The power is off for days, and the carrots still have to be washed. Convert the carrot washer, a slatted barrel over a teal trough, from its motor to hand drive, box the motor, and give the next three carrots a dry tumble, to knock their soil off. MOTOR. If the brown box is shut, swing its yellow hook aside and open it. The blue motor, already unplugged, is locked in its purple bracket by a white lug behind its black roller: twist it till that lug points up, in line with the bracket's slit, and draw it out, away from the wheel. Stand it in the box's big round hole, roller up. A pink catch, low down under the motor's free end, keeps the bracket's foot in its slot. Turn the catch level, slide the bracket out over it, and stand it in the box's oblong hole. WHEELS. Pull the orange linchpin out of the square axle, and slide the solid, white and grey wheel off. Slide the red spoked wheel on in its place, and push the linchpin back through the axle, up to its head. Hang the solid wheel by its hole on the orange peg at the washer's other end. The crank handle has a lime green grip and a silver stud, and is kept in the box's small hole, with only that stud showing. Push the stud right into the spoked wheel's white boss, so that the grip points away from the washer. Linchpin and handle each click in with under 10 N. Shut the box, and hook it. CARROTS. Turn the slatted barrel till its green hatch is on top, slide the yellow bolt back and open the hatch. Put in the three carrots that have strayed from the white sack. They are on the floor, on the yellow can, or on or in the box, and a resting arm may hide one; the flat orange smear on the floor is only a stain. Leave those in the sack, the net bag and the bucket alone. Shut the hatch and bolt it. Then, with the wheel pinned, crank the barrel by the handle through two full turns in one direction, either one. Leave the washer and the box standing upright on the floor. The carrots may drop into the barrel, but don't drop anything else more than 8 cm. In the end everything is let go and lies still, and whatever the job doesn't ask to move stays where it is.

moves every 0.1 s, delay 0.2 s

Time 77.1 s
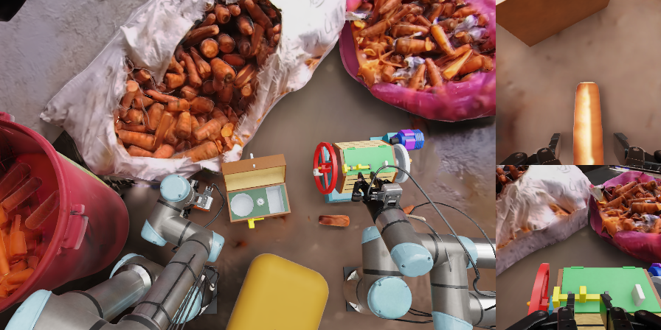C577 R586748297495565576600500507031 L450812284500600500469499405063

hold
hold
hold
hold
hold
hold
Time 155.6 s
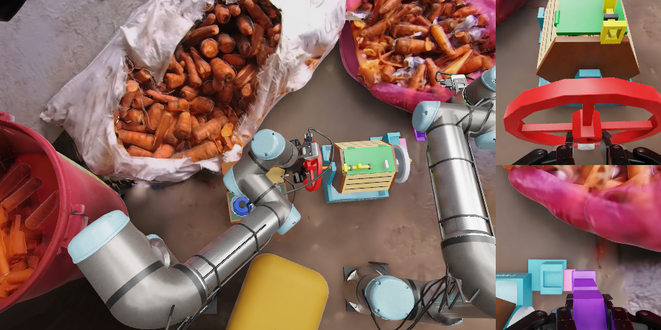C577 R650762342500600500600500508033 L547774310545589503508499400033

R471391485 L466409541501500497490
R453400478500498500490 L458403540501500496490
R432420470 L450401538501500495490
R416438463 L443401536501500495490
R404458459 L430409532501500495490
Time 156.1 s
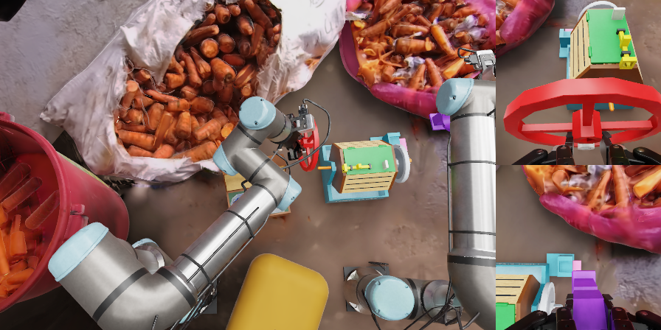C577 R644729339500600500600500509033 L540751323547588503508500400033

R397474455 L420418528500500495490
R394487453500499500490 L406436521500500495490
R392494452 L396452515500500495490
R391498452 L390470506501500494490
R391500452500499500490 L386484499501500494490
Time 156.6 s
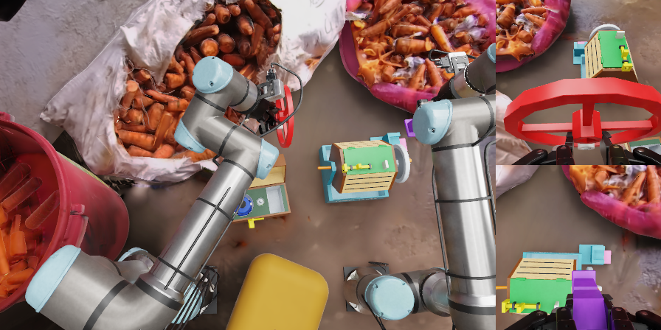C577 R615716328500600500599500510033 L518725333551586503508499400033

R390501452 L400497485501500495490
R391501452 L414506473501500495490
R391501452500499500490 L441512465501500496490
R391501452 L464515462500500497490
R391503452500498500490 L481512470
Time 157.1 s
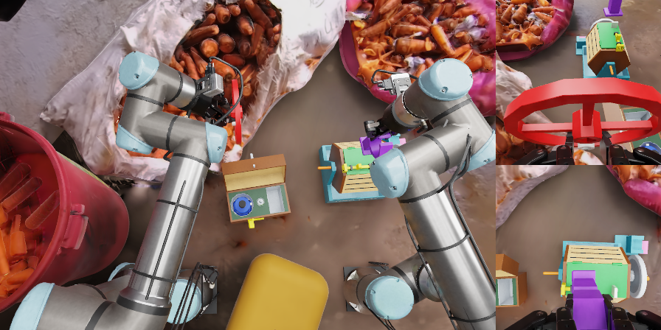C577 R581715314500600500599500512033 L487720331556583504508500400033

R391504452 L491509479
R393511453 L496505488
R394518454 L498502494
R404537458 L499501497
R413553462500499500490
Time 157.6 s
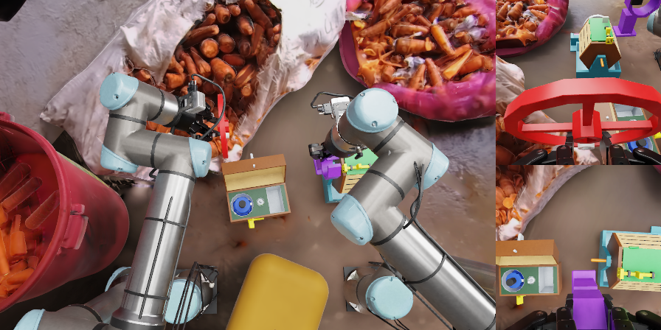C577 R545716299499600500599501513033 L480724323558581504508499400033

R437574472
R458590481
R477597488500499499490
R489600493
R496589496
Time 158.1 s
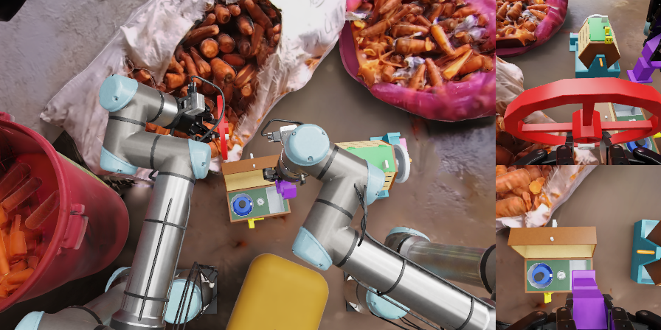C577 R525732290499600500599501514033 L480724323558581504508499400033

R499578498
R501561499
R502548499
R502532499
R502520499
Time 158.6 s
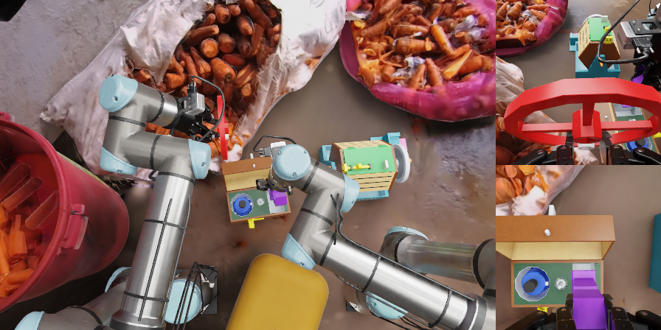C577 R522757289500600500599500515033 L480724323558581504508499400033

R502512499
R501507500
R501504500
hold
hold
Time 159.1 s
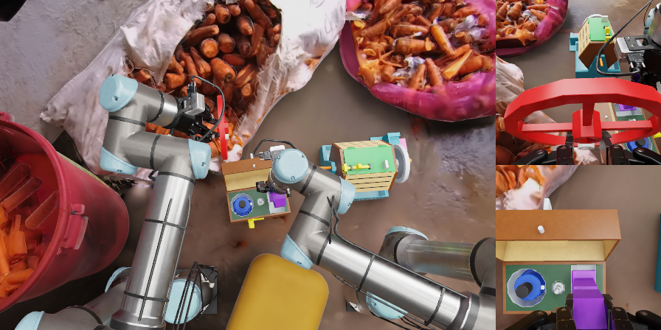C577 R523764289500600500599500515033 L480724323558581504508499400033

hold
R500498500
R500498500
R500498500
R499498500
R499498500
hold
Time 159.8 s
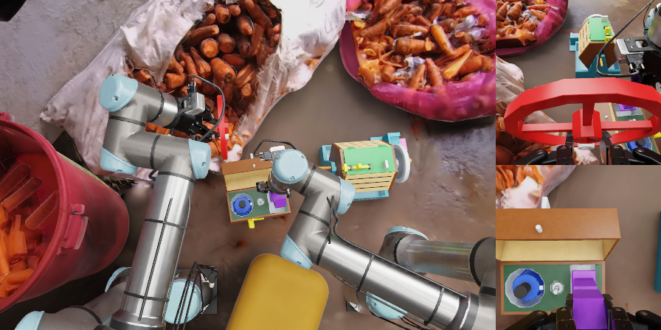C577 R523764289501600500599499515033 L480724323558581504508499400033

hold
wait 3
R500507500
R501514500501499500490
R501527500
R501540500
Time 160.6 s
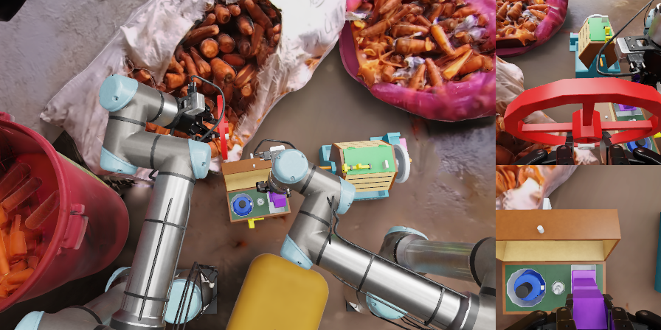C577 R522764289500600500599500515033 L480724323558581504508499400033

R501549500
R501555500
R501557500
R502558499
R502548499
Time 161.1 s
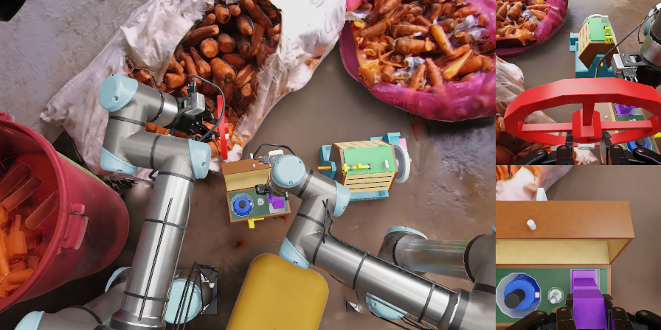C577 R522775289500600501599500516033 L480724323558581504508499400033

R502539499
R502528499
R502520500
R501513500
R501508500
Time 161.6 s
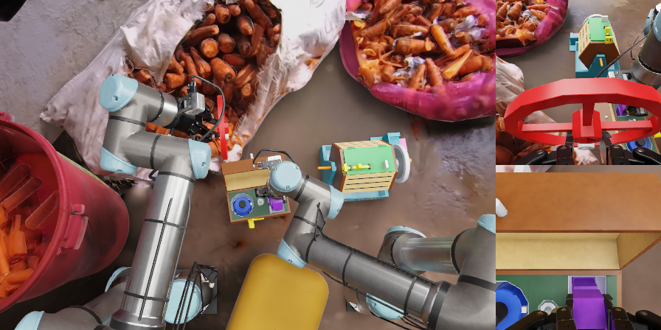C577 R522788289500600501599500516033 L480724323558581504508499400033

R501505500
R502504500
R502503500
R502502500
hold
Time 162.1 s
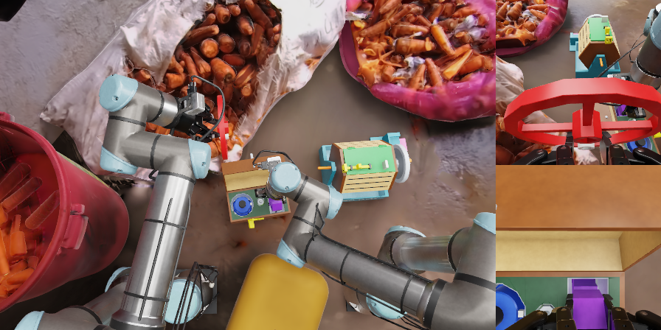C577 R522791289500600501599500516033 L480724323558581504508499400033

hold
hold
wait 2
R499500500500500499516
R499500500500500499516
R499500500500500500516
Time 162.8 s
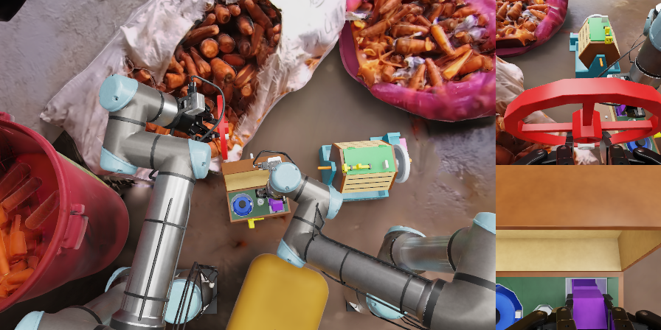C577 R523791289500600501599500516033 L480724323558581504508499400033

R499499500500500500516
R499490499500500500511
R499481499
R499467499
R499455499
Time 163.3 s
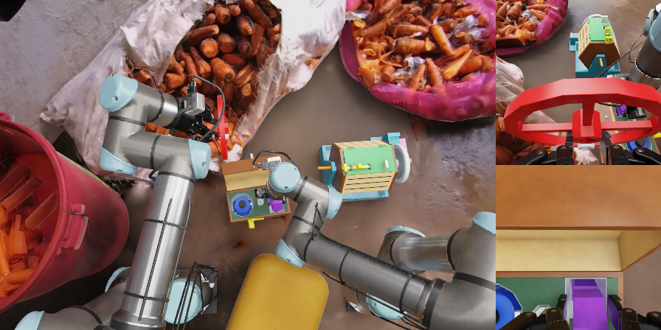C577 R523791289501600501599499516049 L480724323558581504508499400033

R508445501498510501500
R517438503495520502500
R534439506490537504500
R547442508486551505500
R557446510482562506500
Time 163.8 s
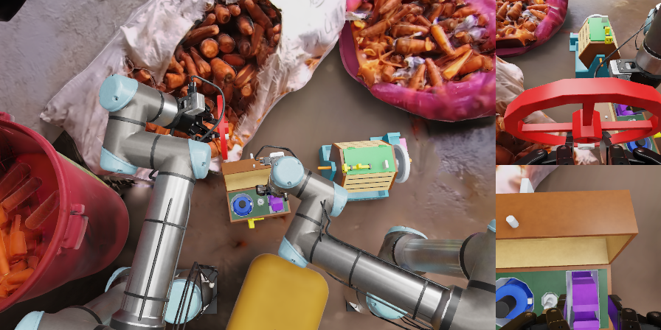C577 R524777289501600499600499509049 L480724323558581504508499400033

R563449512480569507500
R566451512479572507500
R567452513479574507500
R567452513479575507500
R567452514479575507500
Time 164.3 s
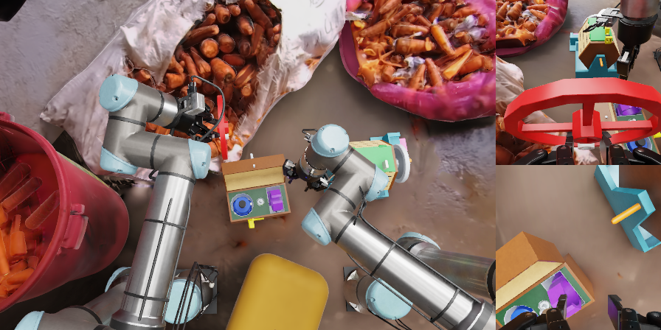C577 R541761292489598484585501448049 L480724323558581504508499400033

R567453514479575507500
R567454514478575507500
R568458514476574506500
R569462515475574505500
R570470515471572504500
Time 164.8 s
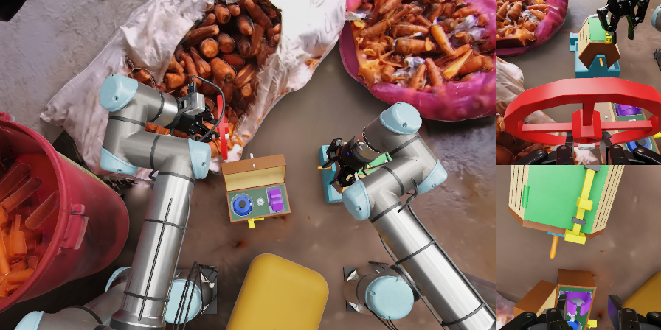C577 R561747297468592480523487404049 L480724323558581504508499400033

R570477515468571503500
R571488515464569501500
R571496515460567501500
R572507515456564500500
R572515515452562501500
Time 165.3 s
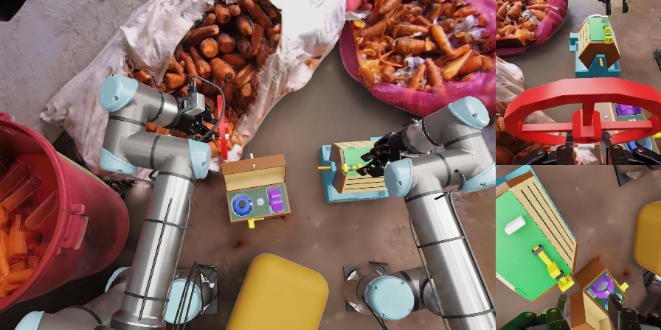C577 R582739302451586484454459422049 L480724323558581504508499400033

R571524514449559501500
R571531514447557502500
R570535514445555503500
R570538514444554504500
R570540515443554504500
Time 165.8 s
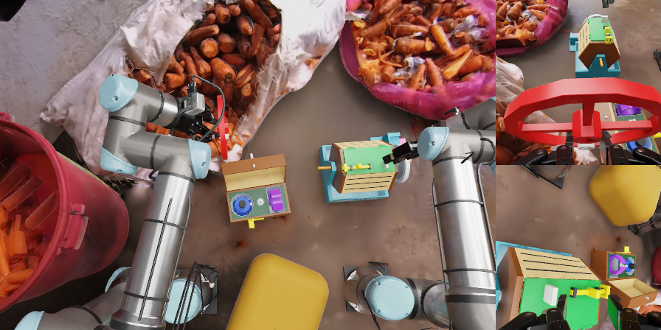C577 R603744306438576479424436492049 L480724323558581504508499400033

R570541515443554505500
R571542515443553505500
R571543515443553505500
R566540514447549504500
R561537514451546504500
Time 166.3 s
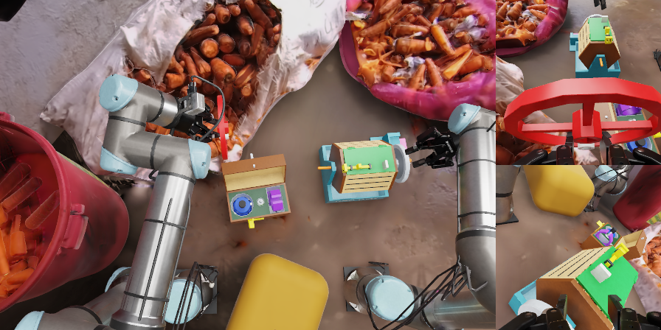C577 R624756311423559478444452567049 L480724323558581504508499400033

R550531511459538503500
R542525509467531503500
R528517506477521502500
R518511504486513501500
R510506502493507501500
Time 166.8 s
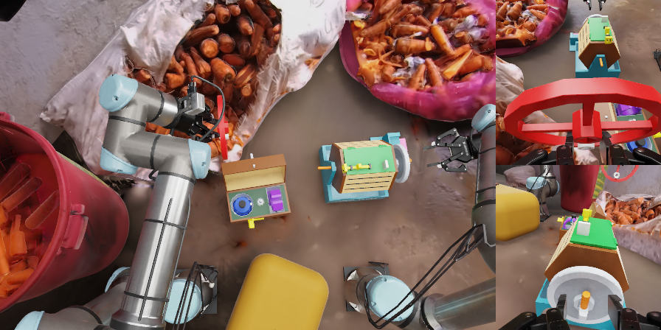C577 R641766315413548489483492598049 L480724323558581504508499400033

R505503501497504500500
R503501501
hold
hold
hold
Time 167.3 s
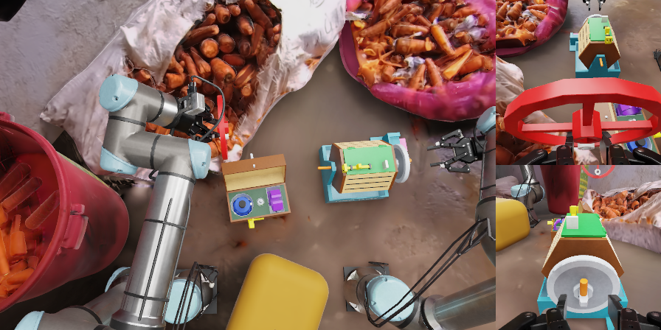C577 R645768316412547492492501600049 L480724323558581504508499400033

hold
hold
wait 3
R491504499500500500484
R483508498500500500484
R483508498500500500484
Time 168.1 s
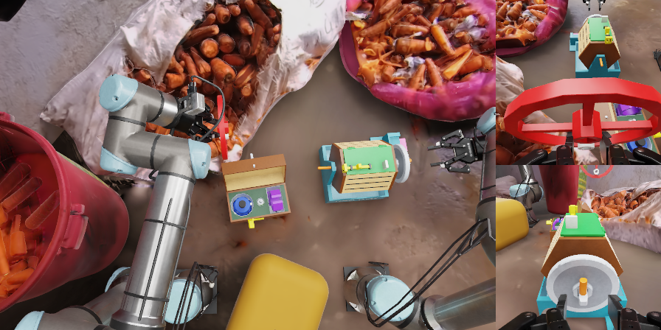C577 R645768316412547493492501600049 L480724323558581504508499400033

R487506499
R492503499
R496502500
R498501500
hold
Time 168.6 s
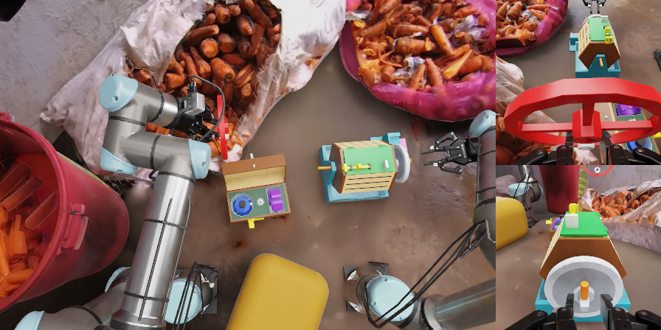C577 R641770315412547493492500600033 L480724323558581504508499400033

hold
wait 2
R494502499500500497500
R488505499500500493500
R480509497500500489500
R475512497500499486500
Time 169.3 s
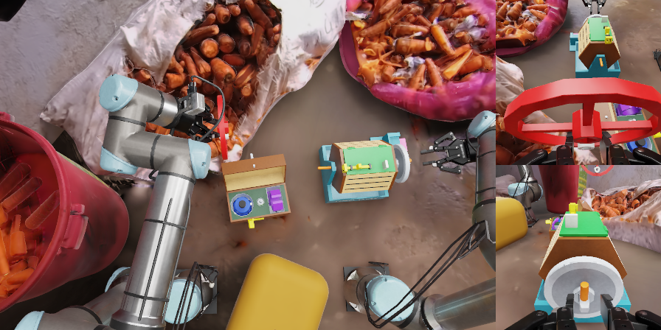C577 R640771315412547493493501600033 L480724323558581504508499400033

R476512497500499489500
R479512497500500492500
R485509498500500495500
R489508498
R493505499
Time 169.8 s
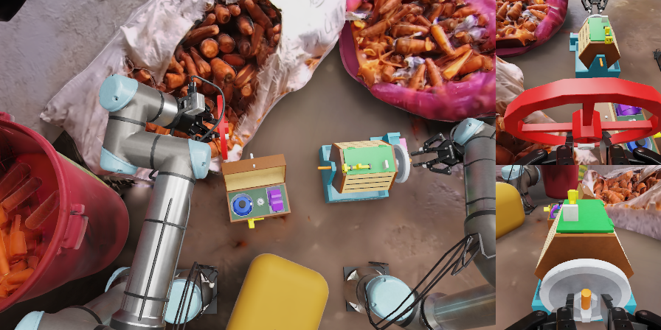C577 R634774314418557493492502600033 L480724323558581504508499400033

R496503499
R498502499
hold
hold
hold
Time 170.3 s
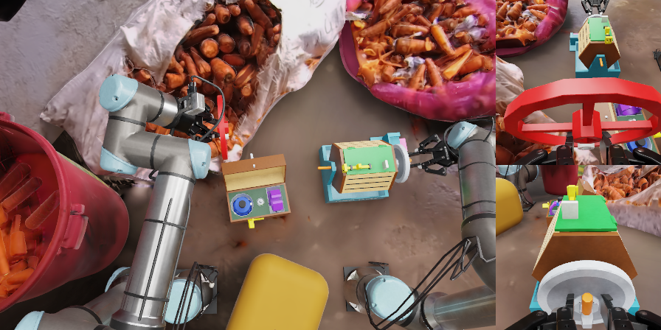C577 R631775314419558493492502600033 L480724323558581504508499400033

hold
hold
R500500500500500500468
R500500500500500500468
R500500500500500500468
R500499500
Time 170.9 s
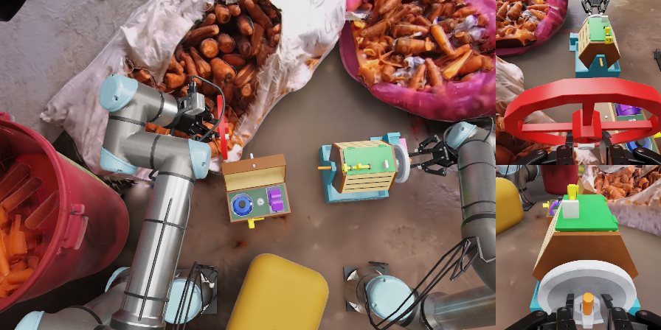C577 R631775314419558493492502600033 L480724323558581504508499400033

R500499500500500500483
R500499500500500500489
R500496501500500500489
R500492501500500500489
R500485501
R500480501
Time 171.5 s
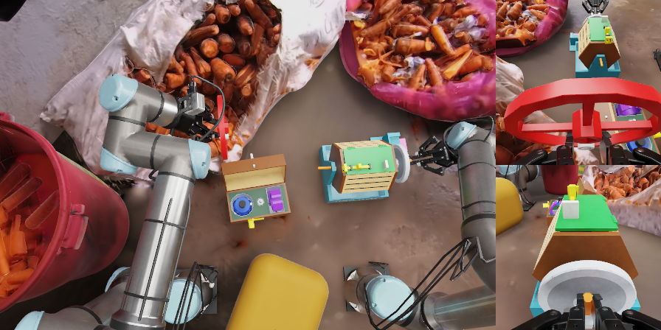C577 R631775314419558493492502600011 L480724323558581504508499400033

R501476501
R501474501
R506472501
R511472501
R531483501505498494490
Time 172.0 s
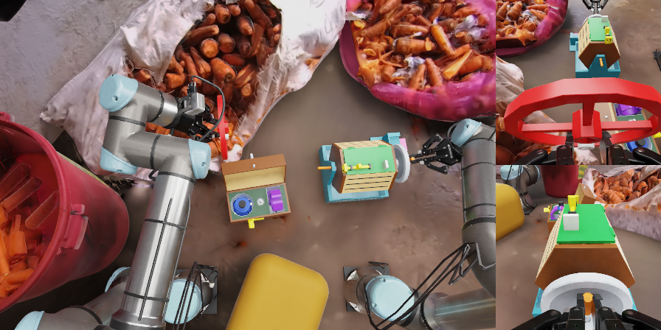C577 R631769314419558493492502600011 L480724323558581504508499400033

R548494501509497488490
R555511498517494476490
R556525496523492466490
R553535493527490458490
R550542491529489454490
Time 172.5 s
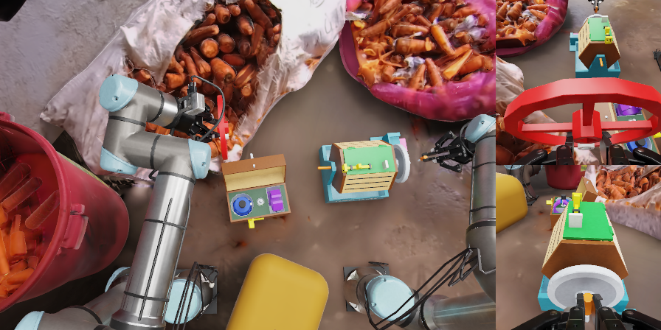C577 R641766314425566495489496599011 L480724323558581504508499400033

R548544491529488451490
R547545491528487449490
R547544491525486447490
R547543490523485446490
R547542490520484444490
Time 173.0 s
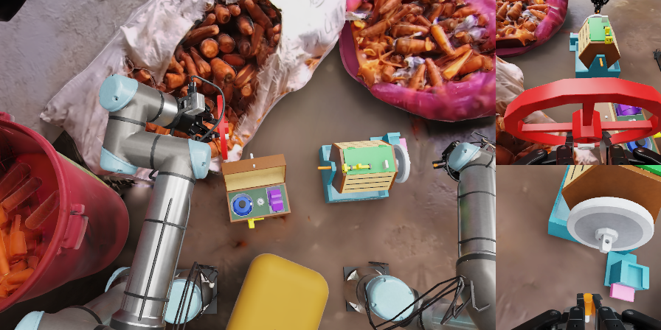C577 R656779311464592512470477593011 L480724323558581504508499400033

R546541490517484444490
R545543489515484444490
R544545489513485444490
R534550490510489456490
R524553491507492468490
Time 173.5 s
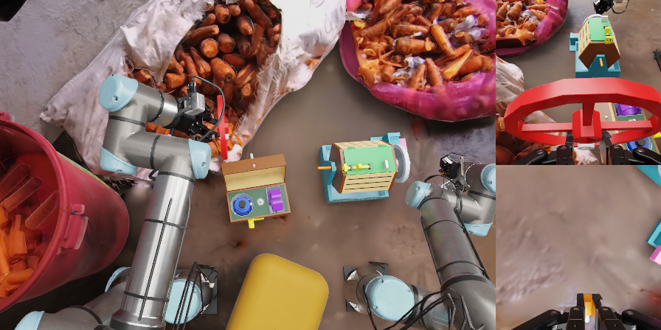C577 R670793309516594530443484580011 L480724323558581504508499400033

R514545493504495480490
R507537494502497489490
R503526496501499495490
R501519498
R500512499
